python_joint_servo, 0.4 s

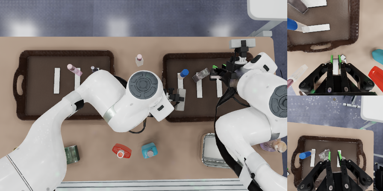R joints 20 8 -9 -125 -6 158 11, 642 -287 115, 47 5 -88, 10 -100 -1, 31. L joints -6 35 -39 -95 18 127 46, 528 -44 44, -1 -15 -99, -100 9 -1, 23. Camera 465 13 854, 10 -3 -99, 0 -100 3
right.servo_j([0.351, 0.132, -0.156, -2.187, -0.106, 2.758, 0.200])
right.gripper.move(0.031)
left.servo_j([-0.110, 0.608, -0.675, -1.653, 0.313, 2.210, 0.811])
left.gripper.move(0.023)

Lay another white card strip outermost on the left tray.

right.servo_j([0.374, 0.118, -0.116, -2.135, -0.070, 2.650, 0.145])
left.servo_j([-0.040, 0.505, -0.684, -1.710, 0.242, 2.188, 0.769])
left.gripper.move(0.000)
